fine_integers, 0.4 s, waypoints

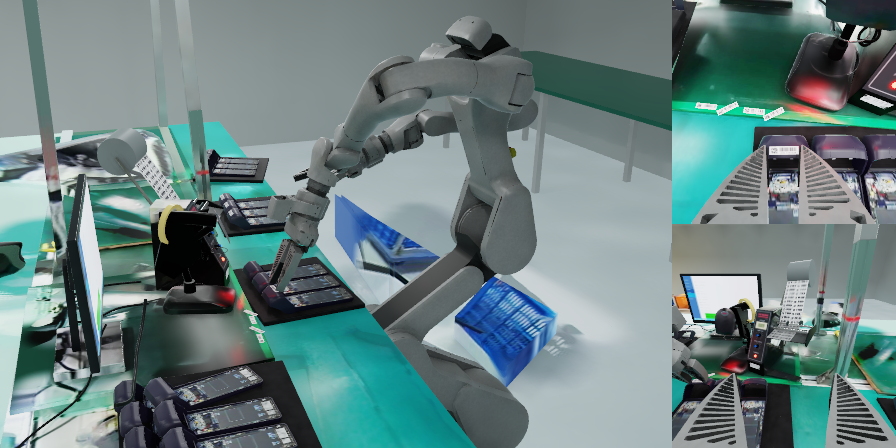R 355 -244 219, 93 4 -36, 4 -100 0, 119. L 512 24 64, 42 2 -91, 5 -100 0, 41. Camera 960 1691 841, -32 -88 -34, -94 34 0
35532,-24362,21932,-25690,-497,-17697,11870,51200,2439,6395,-30572,-828,-6741,4084

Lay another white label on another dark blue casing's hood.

35532,-24362,21931,-25690,-497,-17697,11853,51245,2428,6713,-30564,-841,-6759,5012
